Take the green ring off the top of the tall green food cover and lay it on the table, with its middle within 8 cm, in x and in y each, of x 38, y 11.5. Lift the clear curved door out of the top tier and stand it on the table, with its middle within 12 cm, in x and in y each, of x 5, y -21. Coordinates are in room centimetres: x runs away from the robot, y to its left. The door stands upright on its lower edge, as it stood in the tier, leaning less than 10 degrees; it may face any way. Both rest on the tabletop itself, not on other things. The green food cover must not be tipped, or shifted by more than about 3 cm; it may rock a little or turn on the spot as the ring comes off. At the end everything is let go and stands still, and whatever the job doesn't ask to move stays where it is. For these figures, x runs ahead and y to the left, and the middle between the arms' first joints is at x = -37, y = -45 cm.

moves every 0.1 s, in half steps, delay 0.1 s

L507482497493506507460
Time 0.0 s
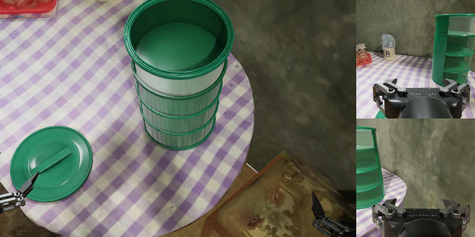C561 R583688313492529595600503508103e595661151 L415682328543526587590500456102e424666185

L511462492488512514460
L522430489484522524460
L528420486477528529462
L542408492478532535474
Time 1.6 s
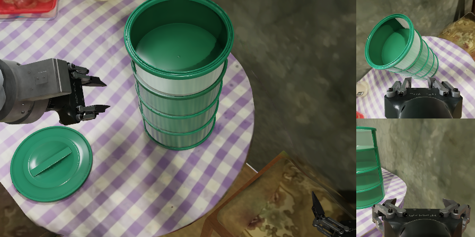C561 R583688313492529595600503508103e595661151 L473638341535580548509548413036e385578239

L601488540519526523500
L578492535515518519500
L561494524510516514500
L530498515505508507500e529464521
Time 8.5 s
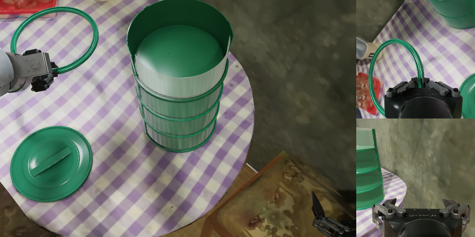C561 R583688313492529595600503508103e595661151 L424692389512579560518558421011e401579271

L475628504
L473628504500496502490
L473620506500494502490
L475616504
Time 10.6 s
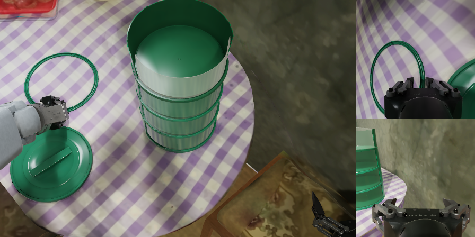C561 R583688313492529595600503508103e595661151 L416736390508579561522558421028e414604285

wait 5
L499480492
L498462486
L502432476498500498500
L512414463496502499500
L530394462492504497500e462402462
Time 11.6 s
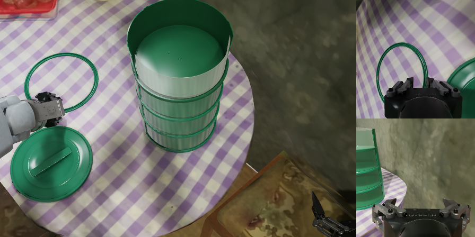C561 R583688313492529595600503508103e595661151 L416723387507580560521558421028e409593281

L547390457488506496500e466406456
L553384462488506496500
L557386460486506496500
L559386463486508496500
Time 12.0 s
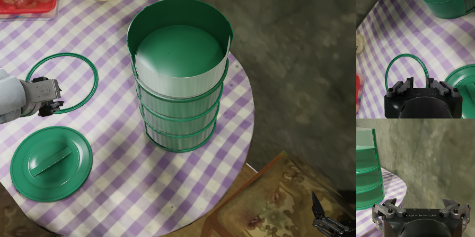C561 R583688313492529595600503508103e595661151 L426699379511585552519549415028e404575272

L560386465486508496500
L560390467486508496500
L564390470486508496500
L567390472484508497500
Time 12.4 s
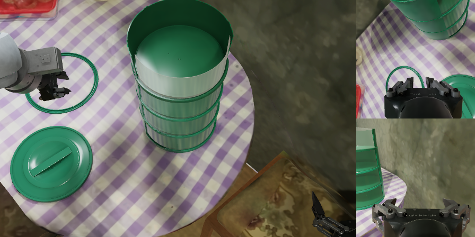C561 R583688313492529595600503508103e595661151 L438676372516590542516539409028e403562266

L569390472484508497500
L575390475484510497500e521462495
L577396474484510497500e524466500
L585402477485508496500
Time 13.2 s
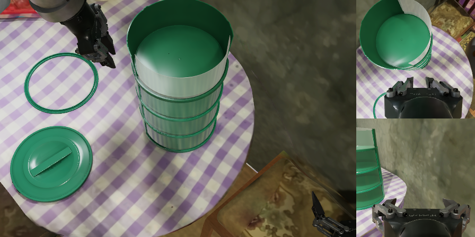C561 R583688313492529595600503508103e595661151 L475637358524596512503512401028e421546270

L610482483482510497500
L587496489486508496500
L563502496490504496500
L528504500
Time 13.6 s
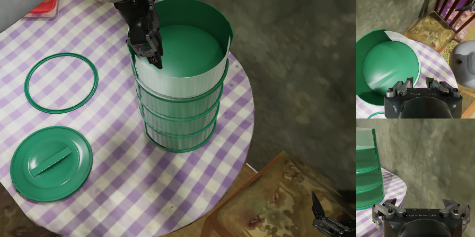C561 R583688313492529595600503508103e595661151 L494635355527596500498501400028e432544277

L510500502
hold
hold
hold
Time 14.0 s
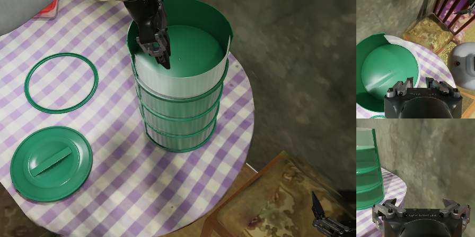C561 R583688313492529595600503508103e595661151 L495635355527596500497500400028e435545279

hold
L508528499500498500507
L518556499500498500507
L521568493498498500505
L521562495
L517546497500498500500
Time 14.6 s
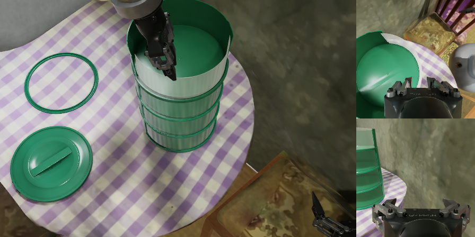C561 R583688313492529595600503508103e595661151 L499647356527596501500501400034e435548282

L513536496e517500507
L509516497e516494503
L498506498
hold
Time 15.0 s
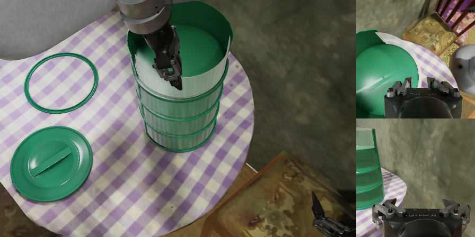C561 R583688313492529595600503508103e595661151 L501651355527596500500500400035e437549283

hold
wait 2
L500500502500500500466
L500500502500500500466
L500500502500500500478
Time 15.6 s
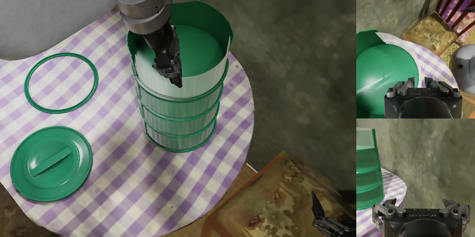C561 R583688313492529595600503508103e595661151 L501651355527596501500501400004e437548283

hold
hold
hold
hold
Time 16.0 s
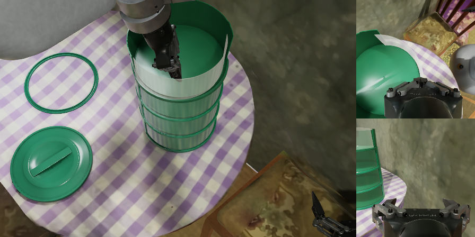C561 R583688313492529595600503508103e595661151 L501651355527596501500501400002e437548283

L500488500
L500476500500498502499
L500452502
L499436504
L499422506
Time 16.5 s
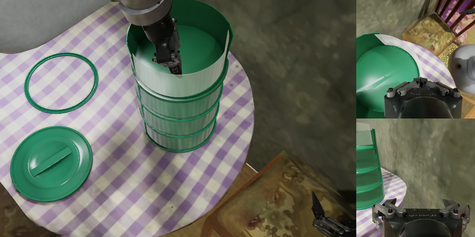C561 R583688313492529595600503508103e595661151 L501643355526597500501500400002e439545281

L499414504e520460477
L501414506e524460475
L499420506
L499454504
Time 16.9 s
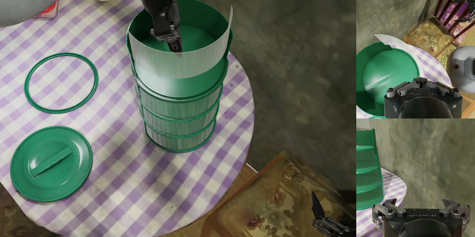C561 R583688313492529595600503508103e595661151 L501627355526597500501500400002e441539277

L501484504
hold
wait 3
L504496476500504500499
L505490454
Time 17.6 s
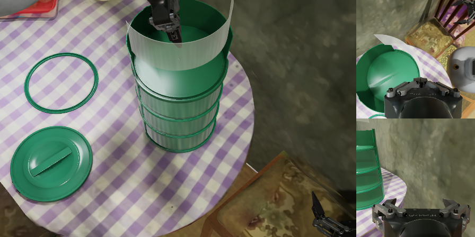C561 R583688313492529595600503508103e595661151 L501625354526597500500500400002e440537274

L505490420500508498499
L507494394500512498499
L499524380498514500499e458466433
L490550381498514500499e457476439
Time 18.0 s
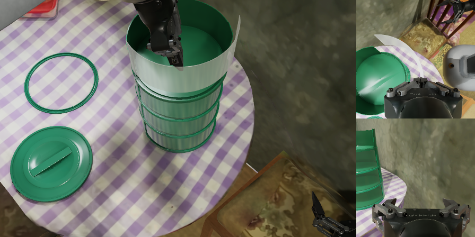C561 R583688313492529595600503508103e595661151 L502624336527596500493502400002e432533266

L471586402498510502499
L468604422498510502499
L462618443496508501499
L462620460496506499499
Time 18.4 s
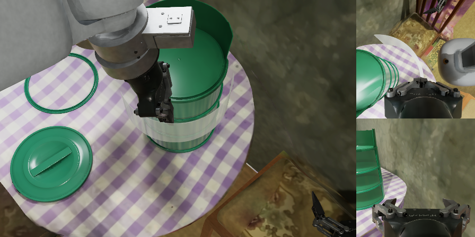C561 R583688313492529595600503508103e595661151 L495643321526597498487501401002e424534261

L460622473
L461622478
L461620480498502500499
L461620480498504500499
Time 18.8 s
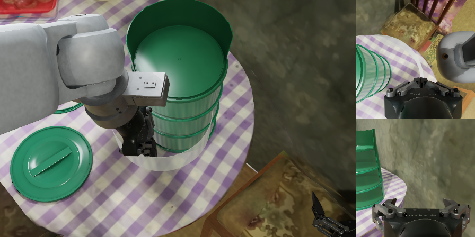C561 R583688313492529595600503508103e595661151 L487669318526597497485501401002e418544266

L460620482e473564532
L460620484498502500499e471570532
L462620484
L459618488500502500499
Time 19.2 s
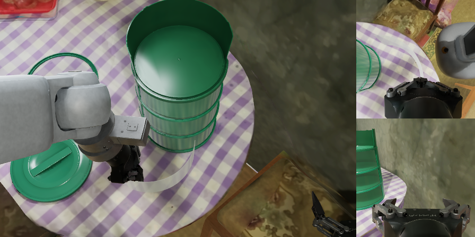C561 R583688313492529595600503508103e595661151 L479694315526597496482501402002e414556273

L459612488
L461606490
L469580493500500500499e489556517
L476558496e488544510
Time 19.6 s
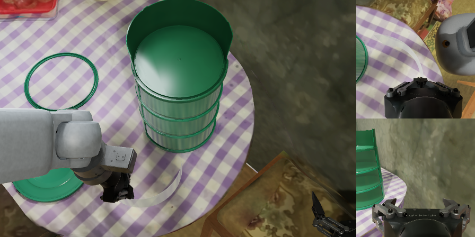C561 R583688313492529595600503508103e595661151 L470715312525597495480500402002e414567279

L489542502
L488536502
L491518503
L497504504
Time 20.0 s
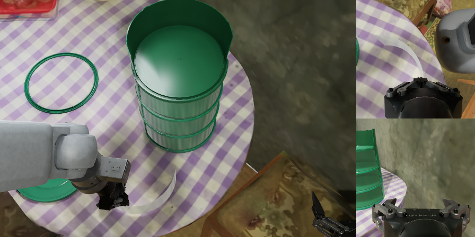C561 R583688313492529595600503508103e595661151 L468722311525597495481500402002e413573281

hold
hold
L502500502500500498534
L500500502500500498534
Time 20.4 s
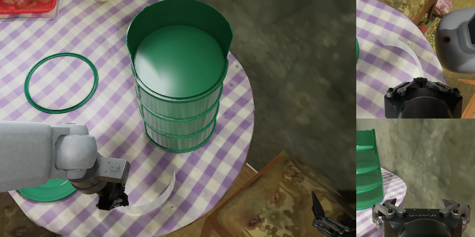C561 R583688313492529595600503508103e595661151 L469722312526596495481500402009e413573281

L500500502500500500526
L500500500500500500509
hold
hold
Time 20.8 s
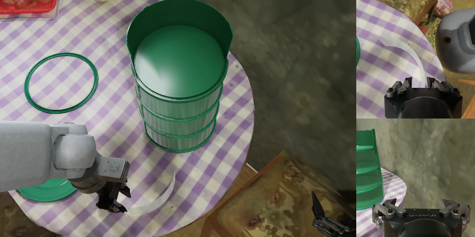C561 R583688313492529595600503508103e595661151 L468722312526596495481501402035e412573280

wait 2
L500480500
L500460500
L500430500
L501412496
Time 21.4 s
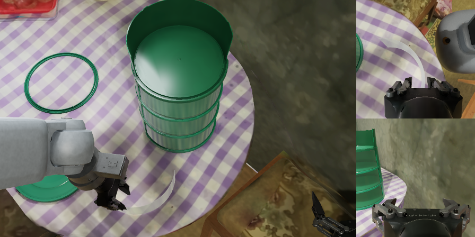C561 R583688313492529595600503508103e595661151 L468714312526597495481500402035e411568277

L502414498
L503424496
L501458496
L502488498e489504490
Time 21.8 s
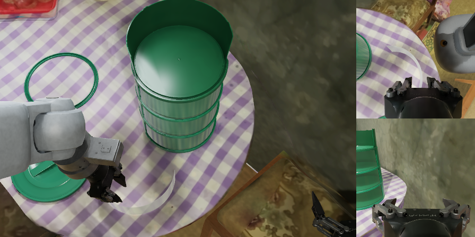C561 R583688313492529595600503508103e595661151 L469699313526596496480501402035e408561270

L499502494e490510496
hold
hold
hold
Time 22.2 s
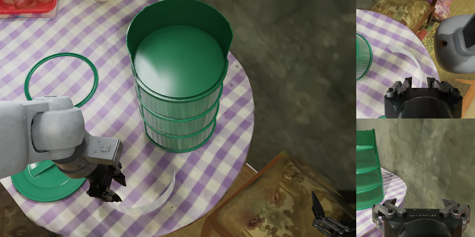C561 R583688313492529595600503508103e595661151 L468700312526596496481501402035e407561269

hold
hold
hold
hold
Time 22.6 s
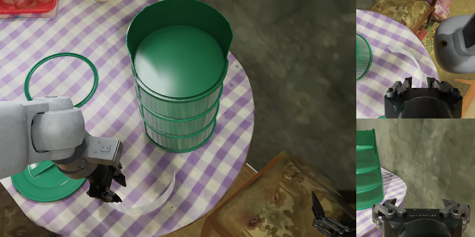C561 R583688313492529595600503508103e595661151 L468700312526596495481501402035e406561269

hold
hold
hold
hold
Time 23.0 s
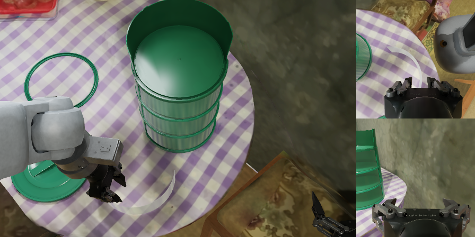C561 R583688313492529595600503508103e595661151 L468700312526596495481501402035e406561269

hold
hold
hold
hold
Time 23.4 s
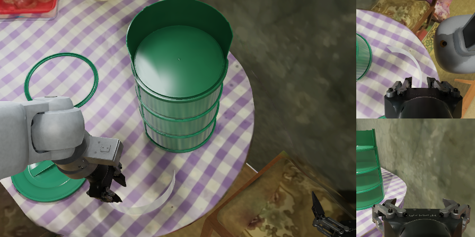C561 R583688313492529595600503508103e595661151 L468700312526596495481501402035e406561269

done
